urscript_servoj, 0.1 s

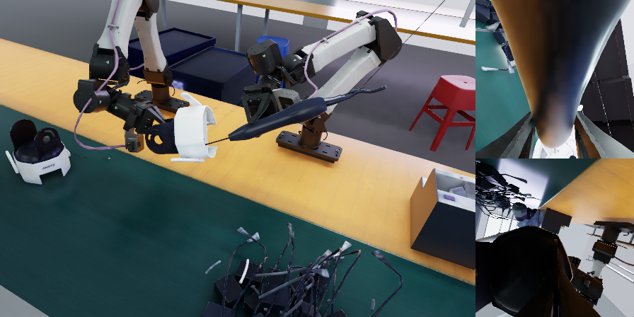R joints 17 109 68 -26 -70 95, 317 -14 152, -15 93 -32, -92 -26 -31, 3. L joints -46 50 23 1 -54 -89, 272 195 208, 95 18 -26, 31 -32 90, 35. Camera 881 421 580, -75 -32 -58, -44 90 7
servoj([0.3052, 1.9089, 1.1910, -0.4593, -1.2183, 1.6569]) # right
rq_move(247) # right
servoj([-0.7946, 0.8647, 0.3936, 0.0160, -0.9388, -1.5601]) # left
rq_move(155) # left

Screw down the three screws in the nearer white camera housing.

servoj([0.3061, 1.9187, 1.2050, -0.4850, -1.2429, 1.6316]) # right
rq_move(255) # right
servoj([-0.7920, 0.8541, 0.4148, 0.0191, -0.9099, -1.5482]) # left
rq_move(255) # left
